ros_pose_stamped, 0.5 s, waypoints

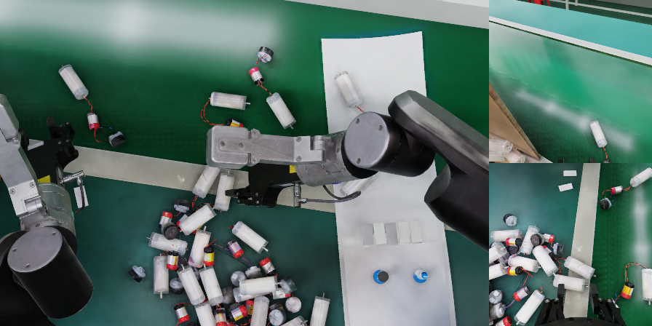R 424 -3 74, 12 63 -77, 98 -20 0, 33. L 523 244 102, 78 15 -61, 19 -98 0, 32. Camera 271 16 955, 19 -3 -98, -18 -98 0
right_pose: {position: {x: 0.4236, y: -0.0027, z: 0.0740}, orientation: {x: -0.728, y: -0.595, z: -0.263, w: 0.218}}
right_gripper: {position: 0.0326}
left_pose: {position: {x: 0.5230, y: 0.2441, z: 0.1022}, orientation: {x: -0.894, y: -0.087, z: -0.438, w: 0.040}}
left_gripper: {position: 0.0321}

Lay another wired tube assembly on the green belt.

right_pose: {position: {x: 0.4032, y: 0.0241, z: 0.0844}, orientation: {x: -0.571, y: -0.768, z: -0.176, w: 0.230}}
right_gripper: {position: 0.0332}
left_pose: {position: {x: 0.5201, y: 0.2466, z: 0.1019}, orientation: {x: -0.895, y: -0.084, z: -0.437, w: 0.041}}
left_gripper: {position: 0.0335}
